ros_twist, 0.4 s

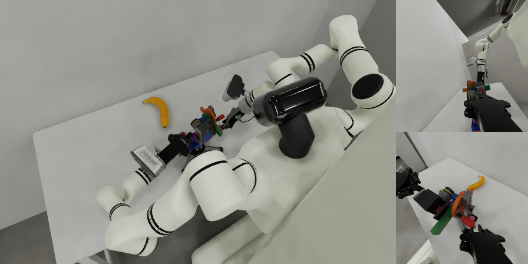R 323 -49 148, 32 34 -89, 65 -76 -6, 19. L 291 119 238, 31 -95 0, -92 -30 -26, 0. Camera -176 348 1035, 48 -27 -83, -49 -87 0

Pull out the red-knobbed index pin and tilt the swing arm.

right_twist: {linear: {x: 0.001, y: 0.002, z: -0.005}, angular: {x: -0.02, y: 0.01, z: -0.02}}
right_gripper: {position: 0.019}
left_twist: {linear: {x: -0.001, y: -0.001, z: 0.000}, angular: {x: -0.01, y: 0.00, z: 0.00}}
left_gripper: {position: 0.000}
